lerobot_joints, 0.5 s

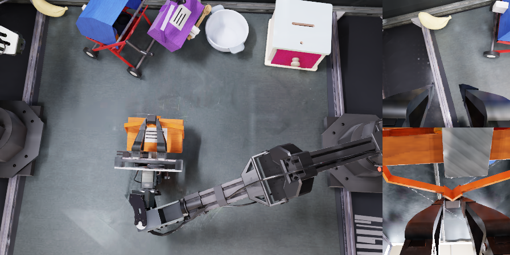R joints 21 61 -38 -89 114 -67, 20 67 165, 99 -2 15, 2 100 0, 20. L joints 74 -48 56 3 53 -1, 207 412 162, 46 -11 -88, -24 -97 -1, 33. Camera -196 -25 939, 26 0 -97, 4 -100 1
{"right_j1.pos": 20.5, "right_j2.pos": 61.4, "right_j3.pos": -38.3, "right_j4.pos": -88.7, "right_j5.pos": 113.7, "right_j6.pos": -66.9, "right_grip.pos": 31, "left_j1.pos": 73.8, "left_j2.pos": -47.8, "left_j3.pos": 55.6, "left_j4.pos": 3.4, "left_j5.pos": 53.3, "left_j6.pos": -1.2, "left_grip.pos": 53}

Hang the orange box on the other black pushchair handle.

{"right_j1.pos": 20.3, "right_j2.pos": 60.1, "right_j3.pos": -37.4, "right_j4.pos": -88.8, "right_j5.pos": 113.3, "right_j6.pos": -66.5, "right_grip.pos": 0, "left_j1.pos": 73.8, "left_j2.pos": -47.8, "left_j3.pos": 55.6, "left_j4.pos": 3.4, "left_j5.pos": 53.3, "left_j6.pos": -1.2, "left_grip.pos": 54}
